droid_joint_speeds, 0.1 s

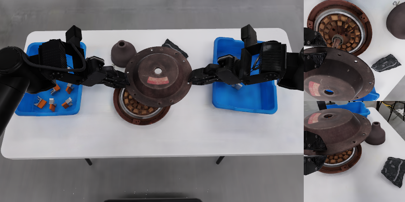R joints -53 -48 56 -73 -142 57 -31, 497 -135 195, 17 67 -72, -16 -71 -69, 10. L joints -43 37 -38 -75 141 58 54, 491 92 187, 14 -61 -78, 17 -76 63, 10. Camera 147 5 864, 38 -1 -93, -1 -100 0

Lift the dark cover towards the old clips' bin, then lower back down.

[0.05, 0.12, 0.03, -0.20, -0.13, -0.30, -0.30, 1.00, 0.04, 0.20, 0.06, 0.10, -0.02, 0.26, -0.24, 1.00]
